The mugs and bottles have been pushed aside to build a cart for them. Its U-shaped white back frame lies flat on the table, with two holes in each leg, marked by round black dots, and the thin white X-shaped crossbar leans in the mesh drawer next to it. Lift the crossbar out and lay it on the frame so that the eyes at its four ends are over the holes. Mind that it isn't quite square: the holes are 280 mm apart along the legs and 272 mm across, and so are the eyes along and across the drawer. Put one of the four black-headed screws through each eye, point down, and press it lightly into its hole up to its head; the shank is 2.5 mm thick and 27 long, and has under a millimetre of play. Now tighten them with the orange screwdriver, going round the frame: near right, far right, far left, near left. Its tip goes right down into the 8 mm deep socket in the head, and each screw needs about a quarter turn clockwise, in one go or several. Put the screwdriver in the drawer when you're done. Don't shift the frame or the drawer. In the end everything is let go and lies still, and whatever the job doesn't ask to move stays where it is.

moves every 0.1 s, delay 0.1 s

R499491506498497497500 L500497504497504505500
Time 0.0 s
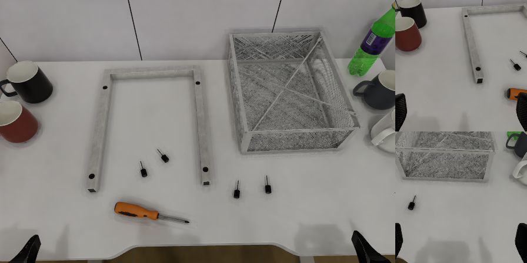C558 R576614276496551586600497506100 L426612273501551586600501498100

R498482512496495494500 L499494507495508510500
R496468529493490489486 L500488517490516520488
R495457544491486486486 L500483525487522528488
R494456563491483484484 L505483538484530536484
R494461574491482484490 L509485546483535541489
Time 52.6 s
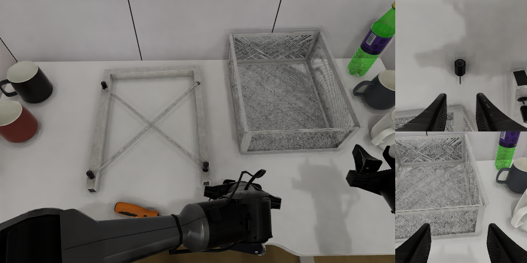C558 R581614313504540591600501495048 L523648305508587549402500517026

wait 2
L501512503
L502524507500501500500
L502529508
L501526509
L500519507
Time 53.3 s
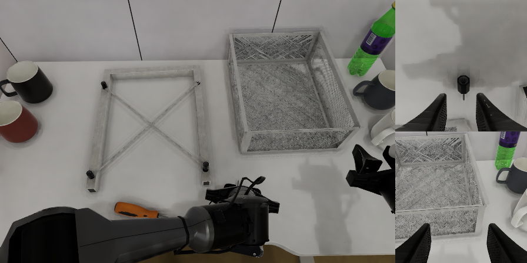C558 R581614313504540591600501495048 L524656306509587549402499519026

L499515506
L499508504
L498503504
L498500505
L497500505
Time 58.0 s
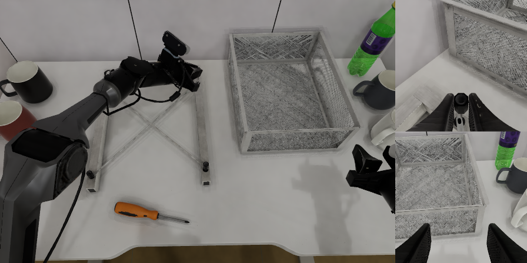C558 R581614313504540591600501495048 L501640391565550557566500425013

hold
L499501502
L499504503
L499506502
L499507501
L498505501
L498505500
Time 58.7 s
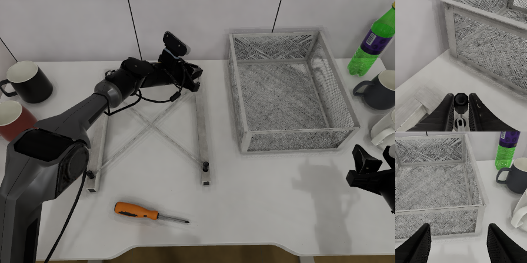C558 R581614313504540591600501495048 L502641391566549557565501424013

L498504500
L498504500
L498505500
L498505500
L498504500
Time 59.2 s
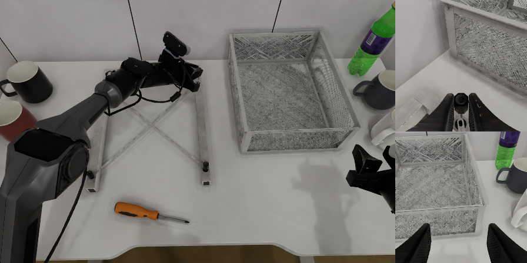C558 R581614313504540591600501495048 L502641391566549557565501424013

L498503500
L498502500
L498502500
L498502500
L498502500
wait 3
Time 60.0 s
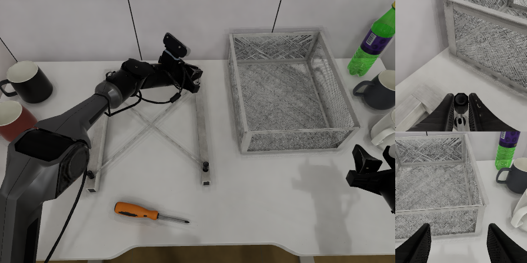C558 R581614313504540591600501495048 L501642391565550557565500424013

hold
L499499500
L498499500
hold
L499499500
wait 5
L500500499
L500501499
L500501500
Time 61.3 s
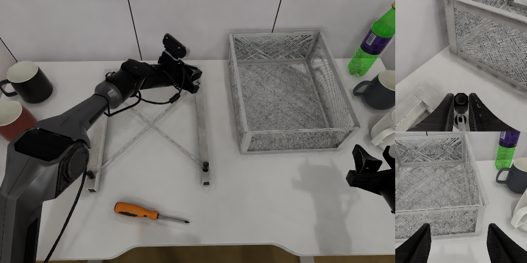C558 R581614313504540591600501495048 L501643391566550557565500424013

L500501500
hold
L500502500
L500503500
L500504500
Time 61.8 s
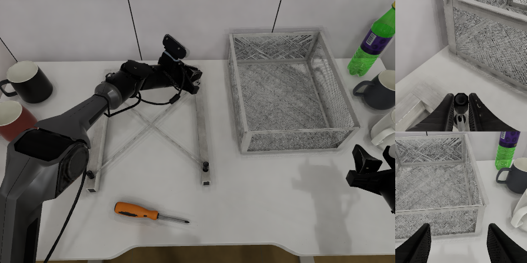C558 R581614313504540591600501495048 L501643391566550557565500424013

L500505500
L499506500
L499507501
L499507501
L499507501
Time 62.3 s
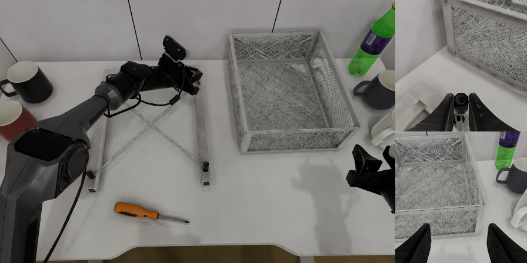C558 R581614313504540591600501495048 L501643391566549557565500424013

L499506501
L498507501
L498507501
L499506501
L499506501
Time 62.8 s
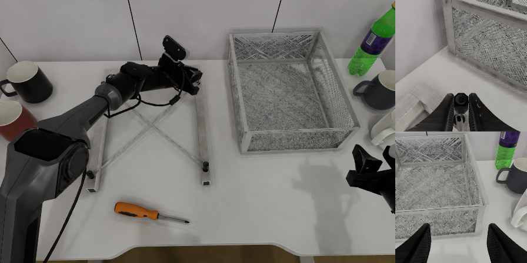C558 R581614313504540591600501495048 L501643391566549557565501424013

L499506500
L499505500
L500505500
L500505500
L499504500
L499504500
L500504500
L500504500
L500504500
L499504500
L501496499
L501490499
L501490499
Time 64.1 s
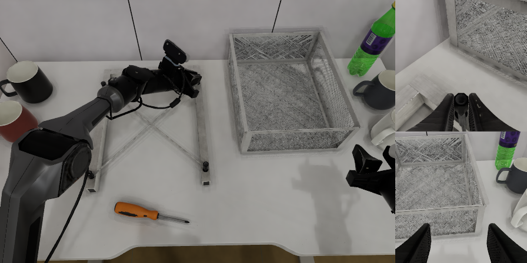C558 R581614313504540591600501495048 L501647391565550557566500425013

L501491499
L501491499
L500492500
L500492500
L500493500
L500494500
L500498500
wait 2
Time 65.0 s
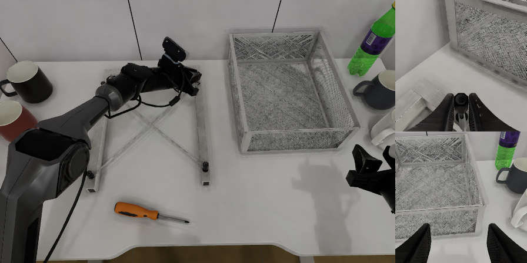C558 R581614313504540591600501495048 L501645391565550558566501425013

hold
L501506500
L501510500
L501514500
L500517501
L500518500
L500518500
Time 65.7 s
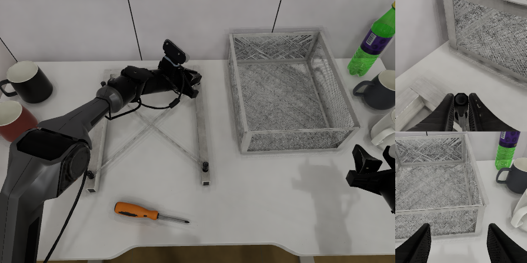C558 R581614313504540591600501495048 L501646391566548557565502424013

L500518500
L500519500
L500518500
L499516500
L499513500
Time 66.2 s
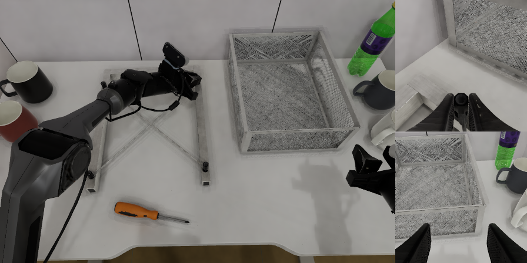C558 R581614313504540591600501495048 L501648391566548557565502424013

L499512500
L499508501
L499505502
L499504502498499500514
L500504502499500501514
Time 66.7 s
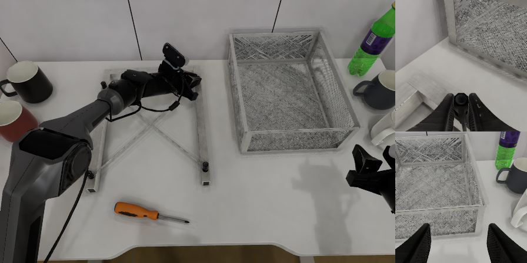C558 R581614313504540591600501495048 L501649391566549557565500424015

L500503502499500501510
L500500503
L501497503
L501496502
L498480499
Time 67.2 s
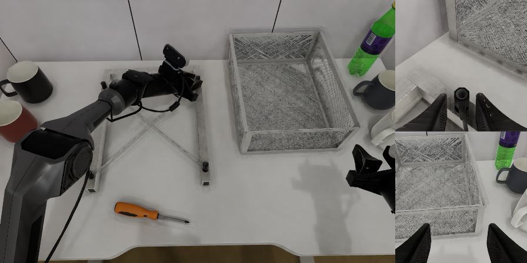C558 R581614313504540591600501495048 L501650391565550557565500424025

L495465497
L489451486492496495500
L486445476484493490500
L480461460469485483507
L477481448457479479507
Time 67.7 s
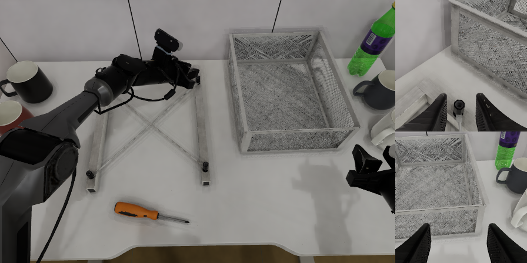C558 R581614313504540591600501495048 L496634386565552555571483432028

L475496439449474478507
L474500435447472478500
R487500500499494500500 L473502432447470480506
R473500501499488500500 L472502429448468482505
R450500497499478501500 L472505426449466484506
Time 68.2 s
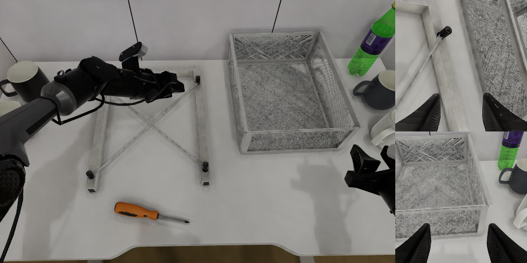C558 R577614313499541591600501501048 L485632360564566539573431498039

R433500493499470501500 L472507424449465486500
R420500482499464502500 L473510421449464488506
R415499473499460502500 L473512419449463490500
R422499464499462502500 L473514417450461492506
R431499460499465501500 L473516415450460495500
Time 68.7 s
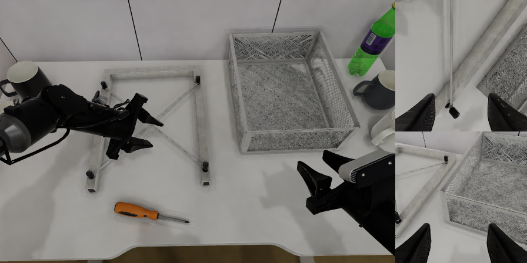C558 R546614304453541578586503550048 L474635327560577522538448576049

R450500466499473501500 L474518419454462497505
R465500472499480500500 L476518424457464499500
R481500485499490500500 L483522443468474500500
R491501493499495500500 L488526459478482501500
R497501498 L494519477488491501500
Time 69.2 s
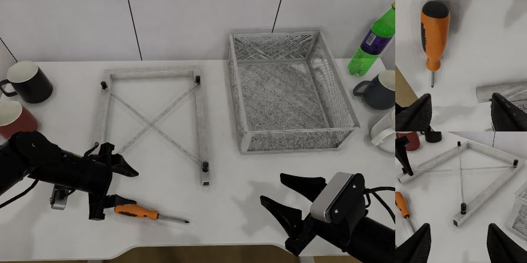C558 R532613293433540563569504572048 L466642300556582506495496600053

L497510489495496500500
L499503496
L500502497
L500502498
L500501498
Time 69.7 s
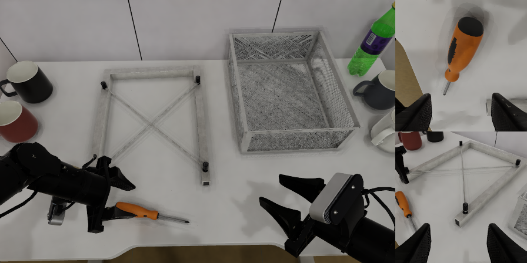C558 R531614293433540562569504572048 L465644297556583504493501600053

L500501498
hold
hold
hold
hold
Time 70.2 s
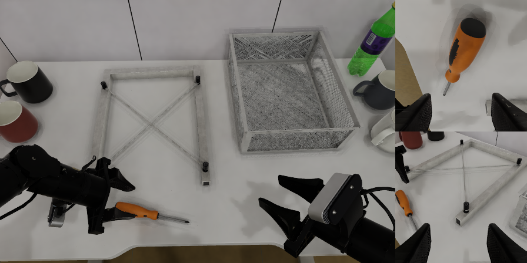C558 R531614293433541562569504572048 L465645297556583504492501600053

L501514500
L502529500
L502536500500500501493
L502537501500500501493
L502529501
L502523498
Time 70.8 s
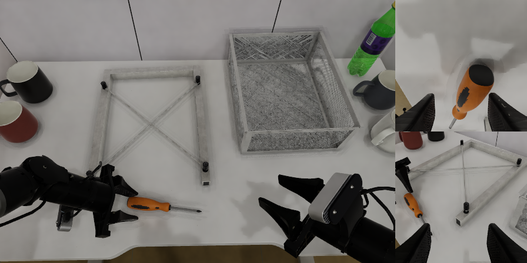C558 R531614293433541562569504572048 L466655300556582508490497599047

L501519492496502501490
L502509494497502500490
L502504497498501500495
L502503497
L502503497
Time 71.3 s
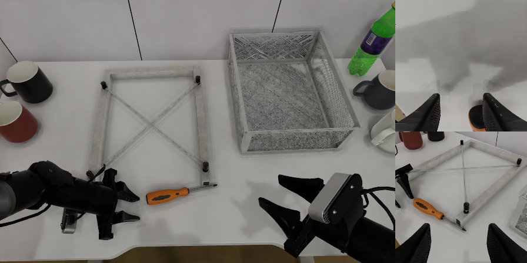C558 R531614293433541562569504572048 L465659298556583506490499599037

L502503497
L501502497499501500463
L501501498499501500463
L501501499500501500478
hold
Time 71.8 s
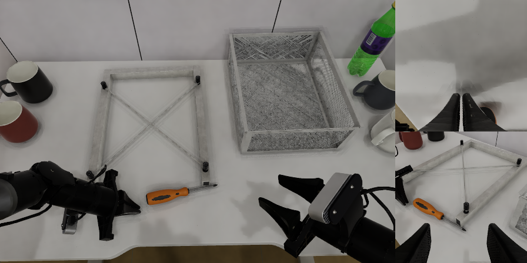C558 R531614293433541562569504572048 L466660297556583505491501600000

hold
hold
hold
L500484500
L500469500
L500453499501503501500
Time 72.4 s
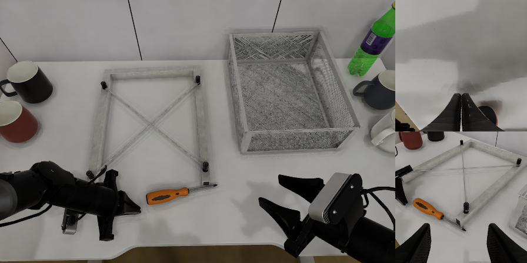C558 R531614293433541562569504572048 L466657297556583505490501600000

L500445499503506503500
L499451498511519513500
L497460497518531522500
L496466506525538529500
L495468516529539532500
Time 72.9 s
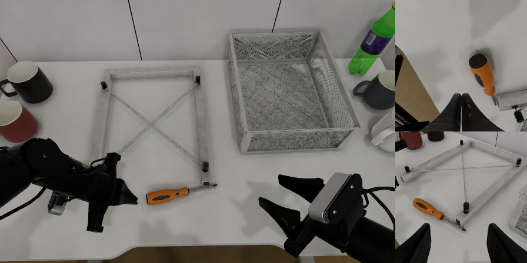C558 R531614293433541562569504572048 L467639297541591504523485596000

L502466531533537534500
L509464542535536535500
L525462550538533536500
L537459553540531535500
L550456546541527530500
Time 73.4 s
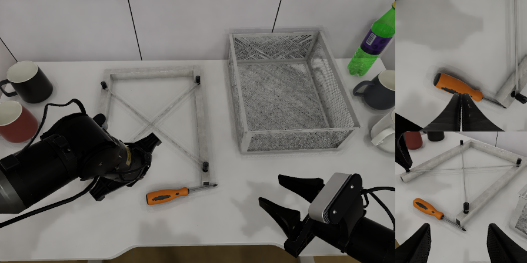C558 R531614293433541562569504572048 L476626312504593536579475555000

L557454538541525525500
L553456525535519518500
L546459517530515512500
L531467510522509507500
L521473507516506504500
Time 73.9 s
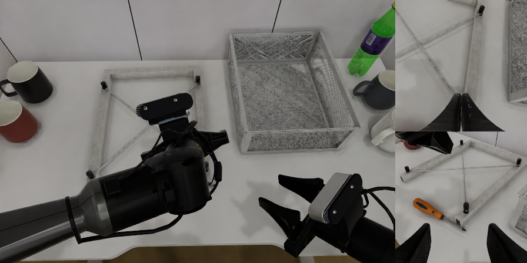C558 R531614293433541562569504572048 L498613321499569572597483517000

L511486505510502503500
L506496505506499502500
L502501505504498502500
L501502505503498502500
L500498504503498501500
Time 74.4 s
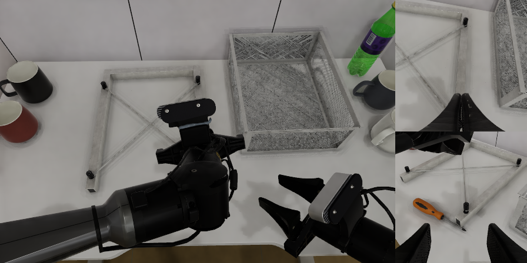C558 R531614293433541562569504572048 L502614322498565576598487513000

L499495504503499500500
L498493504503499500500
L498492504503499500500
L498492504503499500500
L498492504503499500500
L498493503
